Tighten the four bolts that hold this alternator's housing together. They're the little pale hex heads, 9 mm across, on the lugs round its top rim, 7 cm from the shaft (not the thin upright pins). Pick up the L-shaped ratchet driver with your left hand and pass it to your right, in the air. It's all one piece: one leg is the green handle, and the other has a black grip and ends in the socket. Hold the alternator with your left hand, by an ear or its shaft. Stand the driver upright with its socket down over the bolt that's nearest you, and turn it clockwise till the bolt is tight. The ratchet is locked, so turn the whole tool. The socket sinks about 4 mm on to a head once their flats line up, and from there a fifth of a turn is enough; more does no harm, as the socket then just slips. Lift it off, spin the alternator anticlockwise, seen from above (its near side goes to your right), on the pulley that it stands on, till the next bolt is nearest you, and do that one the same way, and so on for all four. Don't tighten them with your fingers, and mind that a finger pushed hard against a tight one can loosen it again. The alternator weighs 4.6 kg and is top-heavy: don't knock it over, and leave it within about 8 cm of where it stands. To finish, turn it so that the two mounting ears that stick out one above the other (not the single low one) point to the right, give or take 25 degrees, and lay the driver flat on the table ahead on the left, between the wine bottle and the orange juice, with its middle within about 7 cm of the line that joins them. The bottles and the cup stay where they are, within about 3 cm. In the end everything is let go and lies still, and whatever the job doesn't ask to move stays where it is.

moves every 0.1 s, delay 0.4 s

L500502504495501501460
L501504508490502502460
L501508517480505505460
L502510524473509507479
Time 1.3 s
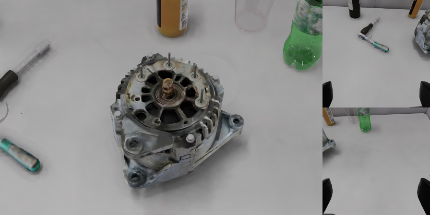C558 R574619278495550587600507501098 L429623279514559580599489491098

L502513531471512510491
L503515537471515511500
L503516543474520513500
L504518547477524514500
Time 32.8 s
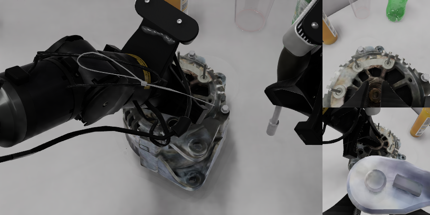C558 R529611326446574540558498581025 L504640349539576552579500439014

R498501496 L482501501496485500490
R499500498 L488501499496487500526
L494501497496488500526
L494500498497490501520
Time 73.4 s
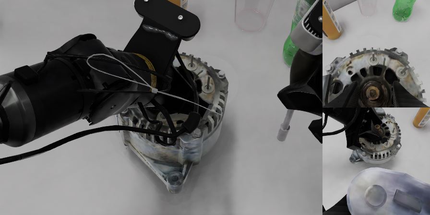C558 R532611324450579535557500582025 L504641349537578551582499443038

L499503500
L500503500
L500503500
hold
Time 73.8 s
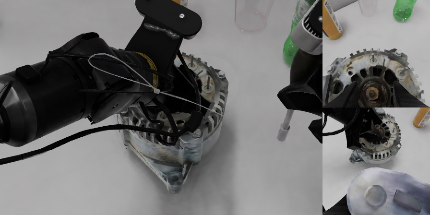C558 R532611324450579535557500582025 L504640350536578552582500443038

hold
hold
hold
L499500502500504500500
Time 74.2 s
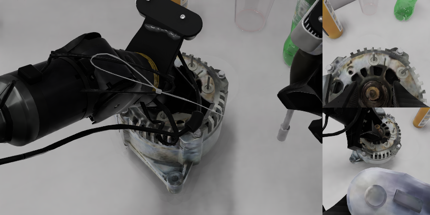C558 R532611324450579535557500582025 L504641350535578551582500443038

L499500504499508501500
L500500503498519503500
L501499500496528505500
R493502503500495503490 L501500497496538506500
R486504506501489506490 L502501495497543506500
R478506508505480515490 L503501493499547502500
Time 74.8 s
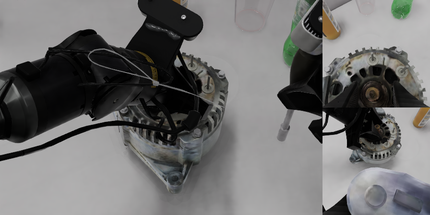C558 R532611324450579535557500582025 L504641350537579548579501438038

R473508510510474523490 L503500493501548499500
R472509508513476525490 L503499493501545495500
R474509507514482524490 L502498493502542493500
R480508504510490516490 L502498493501532493500
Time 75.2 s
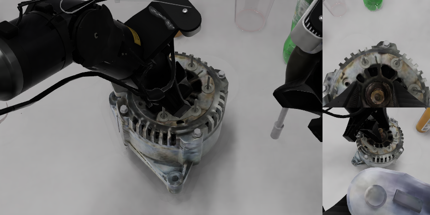C558 R530611325444576532552502586025 L504641350547584528549502413038

R485507502505495509490 L502498494500523494500
R489507501502498504490 L501498495499513496461
R489508499 L501498496499506497461
R491507498 L500498498499502498476
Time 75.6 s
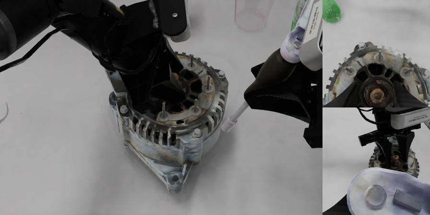C558 R522615327421556524529501596025 L505641350558581503503502400038

R493504497 L500498499499501498486
R495503498 L500498498499501498486
R495502498 L500498498499501498486
R495502498 L500498499
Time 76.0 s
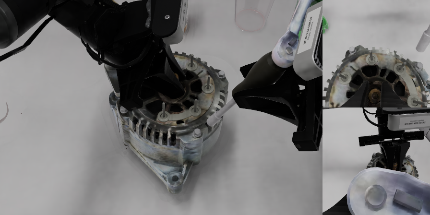C558 R520616328418551526529498596025 L505642349560580494489502401014

R496502498 L500498499
R497502498 L500498498
R498501498 L500498498
R498500498 L500498499
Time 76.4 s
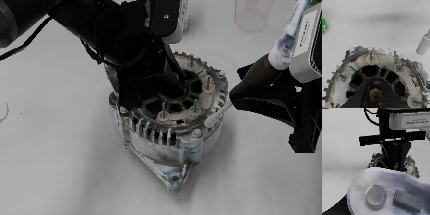C558 R520617328418551526529498596025 L505642349561579494488501401014

R499500498 L500499499
L501499498
L501499498
hold
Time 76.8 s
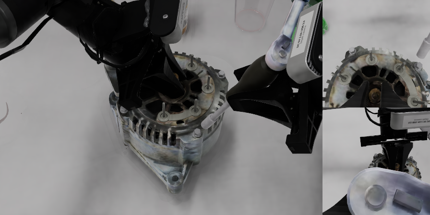C558 R519617328418551525528498596025 L505642349561579494488501401014

hold
hold
hold
R499504500500501500490
R499509500500502500490
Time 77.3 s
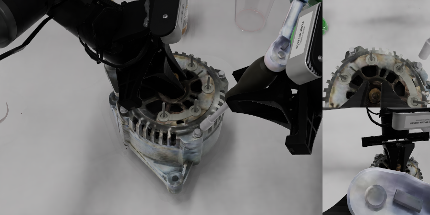C558 R519617328417551524527499596025 L505642349561579494488501401014

R499510501
R499510503
R499507504
R499505504
R499503503
R500502502
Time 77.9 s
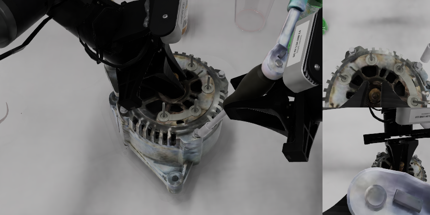C558 R518620327417551524528500596025 L505642349561579493488501401014

R500502502
R500502502
R501502502
R501502502
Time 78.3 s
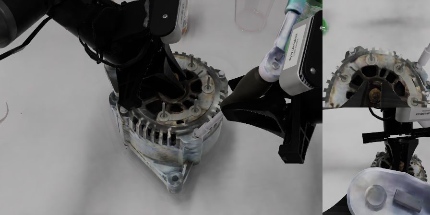C558 R518621327417550525528499596025 L505642349561579493488501401014

R501502502
R500502501
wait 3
R501501502
R501501503
R500501503
R499501503
R498502503
R497502504
R495501504499500498490
R493501504498500495490
R490501504497501491490
R488500503496501488490
R489501502495500486490
R490502501495500486490
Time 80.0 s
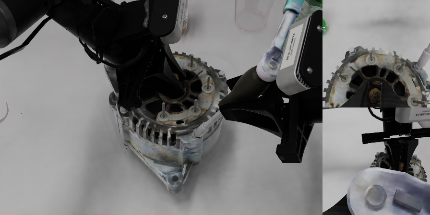C558 R517621328418551525529499596025 L505642349561579493488501401014

R492502501495500488490
R493502501495500489490
R496502500496500492490
R499502499497500495490
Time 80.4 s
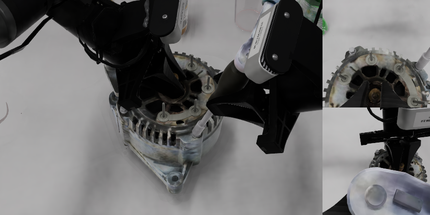C558 R514621329425562524529498596025 L505642349561579493488501401014

R501502499498500498490
R501502499
R501502498
R501502498
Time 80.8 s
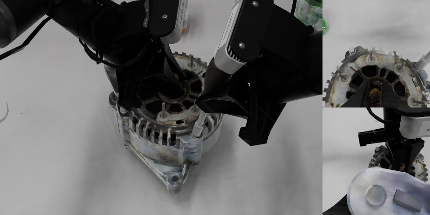C558 R511621330432570522529498596025 L505642349561579493488501401014

R501502499
R501502499
R501501499
hold
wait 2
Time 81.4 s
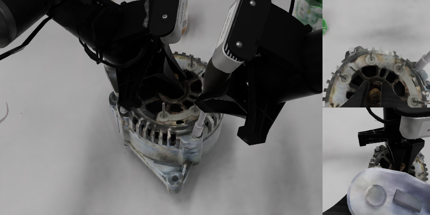C558 R511621330432570522529499596025 L505642349561579493488501401014

R500501500499504498490
R499501501498508498490
R497500502497518496490
R496500502496525495490
R494500502495531494490
R495500503496533495490
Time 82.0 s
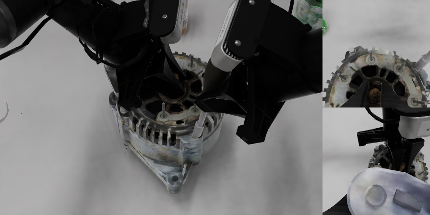C558 R511621330433571522531499595025 L505642349561579493488501401014

R498500502497534497490
R501500501498535500490
R502500500498535501490
R503500500498535502490
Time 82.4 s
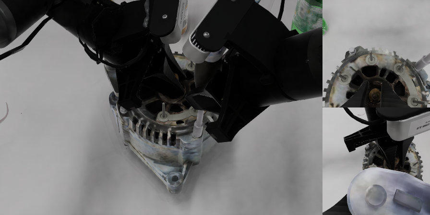C558 R509621331446577535554500584025 L505642349561579493488501401014

R503500499498535502490
R503501499498535502490
R503501498498534502490
R503501497499532502490
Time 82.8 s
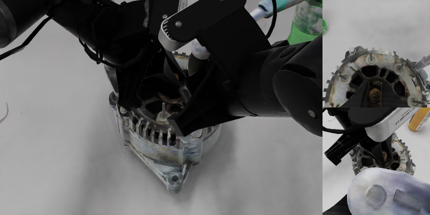C558 R508621332465578551582499558025 L505642349561579493488501401014

R503501497499525502490
R502501497499518501490
R501498497499506501490
R499495497499496501490
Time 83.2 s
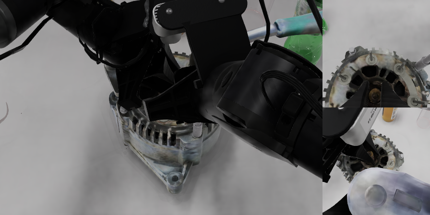C558 R509621334488579561598500519025 L505642349561579493488501401014

R499490496499492501490
R499486496499491501490
R502480493500493501490
R506474490500496502490
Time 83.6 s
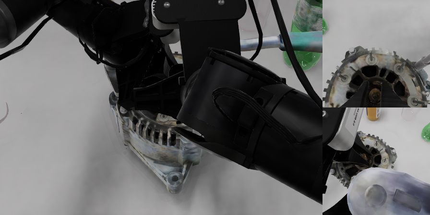C558 R509621334495578562600500507025 L505642349561579493488501401014

R506475491501498502490
R506477492
R506478493502499502490 L499499504
R505478494502499502490 L499500504
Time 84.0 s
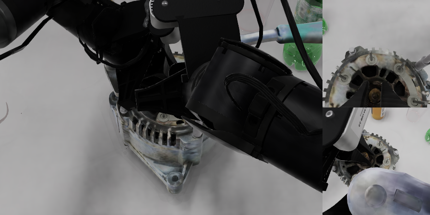C558 R509621334492580560599499514025 L505642349561579493487501401014

R504481495502499502490 L499499504
R498485500503498503490 L499499504
R497489501503498503490 L499500504
R497493501502499502490 L499499504
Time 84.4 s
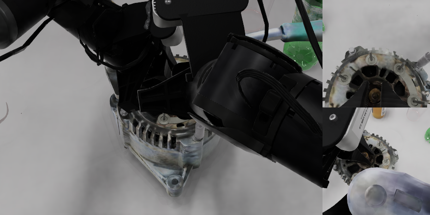C558 R510619332492581559599499514025 L506642348561579492486501401014

R497496501 L499499503
R498498501 L499499503
R498499501 L499500503
L499500503
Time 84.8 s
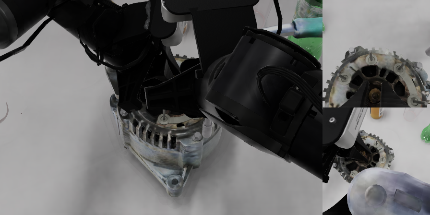C558 R511615331491580559599500514025 L506642348561579492486501401014

L499499503
L500499502
L500499502
hold
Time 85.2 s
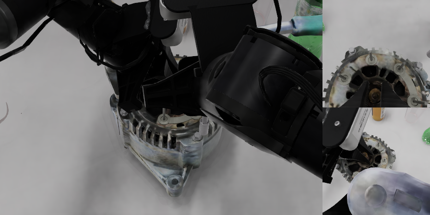C558 R511614331490579560599501515025 L506642348561579492486501401014

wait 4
R507498497498496499490 L500500505501495500490
R513496494497491499490 L500500508501491500490
R519495491494477497490 L498500514500480499490
R524497490491467496490 L495499519500471499490
R524499490493459496490 L493500518500465499490
R523499490496456499490 L490500516501462499490
R523499492501458502490 L487500513502461500490
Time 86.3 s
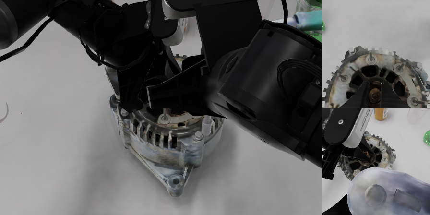C558 R513612330485581557597501524025 L506642348561579495491500400014

R524498493505461505490 L484500512502461500490
R520497495507472506490 L482500510501462500490
R516496497507482507490 L480500509501462500490
R508497498505491506490 L480500506500465500490
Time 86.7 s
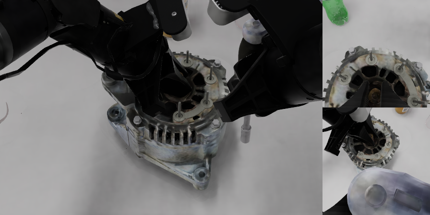C558 R523611327465585540577502564025 L507642350560578516527499404014

R502498499503496504490 L482500502500468500490
R498498499501498503490 L483501500500470501490
R497499499500500503490 L485501497500471501490
R497499499500500503490 L486501495500470501490
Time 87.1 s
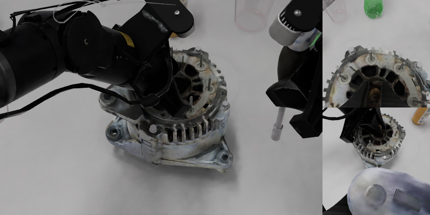C558 R530611325453581535559500581025 L505641352550578536560499420014

R497499499500500503490 L486501493500468501490
R498499500 L487501492500467501490
L488501491499466501490
L491501491499466502490
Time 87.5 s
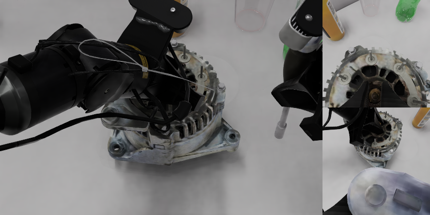C558 R531611325452580535557499582025 L502641353535578552584498445014

L493501489499466502490
L495500488499468502490
L496500487499470501490
L498500487499478501490
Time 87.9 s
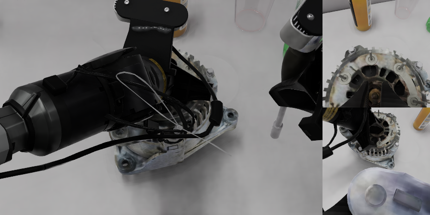C558 R530610325450579535557500582025 L498641352514578561598498480014

L500500488499484501490
L501500489499492501490
L503500490499497501490
L512500493499501502526
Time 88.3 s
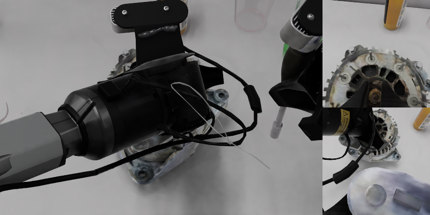C558 R530610325450579535557500582025 L496641351491578562599498516014

L520499496500501502526
L518500496500503503520
L509507498499505506500
L503511498498506508500
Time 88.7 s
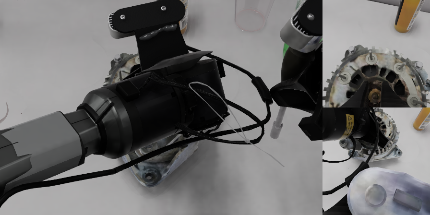C558 R530610325450579535557500582025 L496641350485578560596497528016

L503511498499507507500
L502511499499507508500
L503511499499507507500
L502510498499507507500
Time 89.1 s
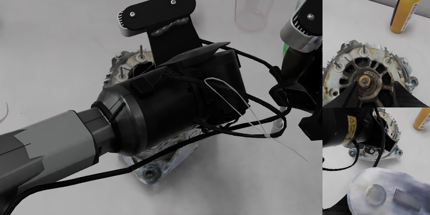C558 R530610325450579535557500582025 L500638349486579560594492533039

L502508499499505505500
L501505500500503503500
hold
L499499502
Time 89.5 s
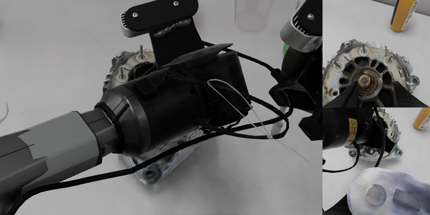C558 R530610325450579535557500582025 L500639349485579560595495531039

hold
hold
hold
L497499504499506499500
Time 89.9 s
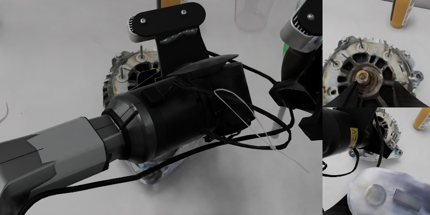C558 R530610325450579535557500582025 L500641348483579560596499528039

L493499507499512499500
L493499509497525499500
L494498510495535499500
L496497507494542500500
L497496505495545501500
L501496501497546501500
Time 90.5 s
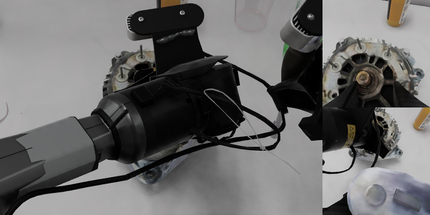C558 R530610325450579535557500582025 L499642349489579560598500518039

L504496499499546501500
L506496497500545500500
L506496496502544499500
L505496495503545497500
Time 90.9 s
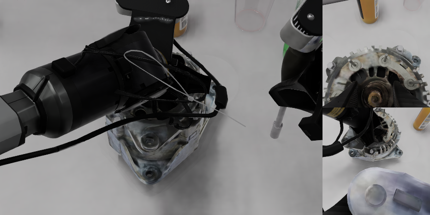C558 R530610325450579535557500582025 L497642353514583553596501473039

L505496495503545496500
L505497494503544494500
L506497493502543493500
L507496493501533493500
